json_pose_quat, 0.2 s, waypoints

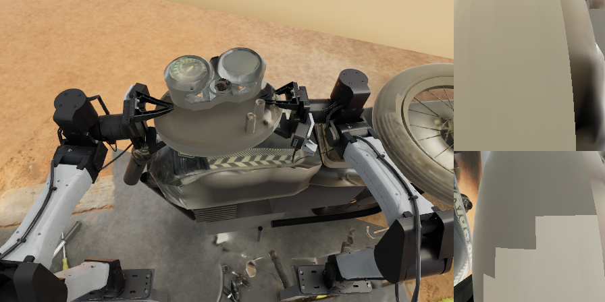R 315 -93 133, 0 100 -1, 3 1 100, 76. L 284 115 141, 10 -100 1, -1 0 100, 98. Camera -85 9 632, 51 -2 -86, -2 -100 1
{"right": {"position": [0.315, -0.093, 0.133], "rotation": [0.010, -0.012, -0.710, -0.704], "gripper": 0.076}, "left": {"position": [0.284, 0.115, 0.141], "rotation": [0.708, 0.704, 0.033, 0.038], "gripper": 0.098}}

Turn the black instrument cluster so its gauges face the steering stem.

{"right": {"rotation": [0.010, -0.009, -0.710, -0.704], "gripper": 0.035}, "left": {"position": [0.283, 0.104, 0.136], "rotation": [0.707, 0.707, 0.018, 0.010]}}
